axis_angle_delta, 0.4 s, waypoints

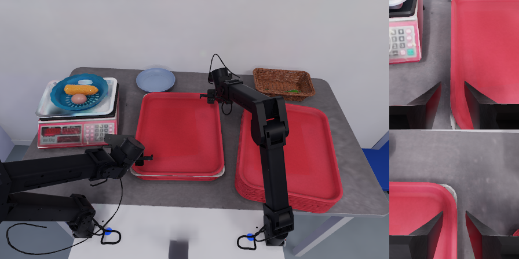R 558 -136 86, 64 3 -77, 4 -100 0, 35. L 247 190 87, 75 3 -66, 3 -100 -1, 34. Camera -273 -23 840, 65 -1 -76, 3 -100 4

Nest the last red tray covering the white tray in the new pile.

right position: 0.0 0.0 -2.4; rotation: 0.38 -0.88 0.27 0.2; gripper: 3.5
left position: 0.0 -0.1 -2.6; rotation: -0.93 -0.07 0.35 0.2; gripper: 3.5
